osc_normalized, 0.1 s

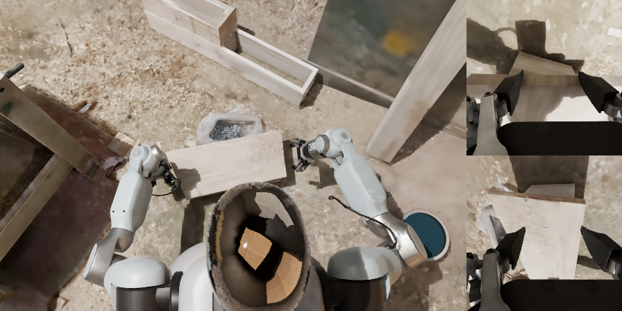R 464 -209 230, 18 32 -93, -98 -5 -21, 71. L 437 249 126, 9 -20 -97, 92 40 0, 71. Camera 4 38 1552, 34 -2 -94, -4 -100 1

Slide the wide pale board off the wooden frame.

[0.000, 0.000, 0.000, 0.000, 0.000, 0.000, -0.52, 0.005, -0.045, -0.001, 0.000, 0.000, 0.000, -0.52]
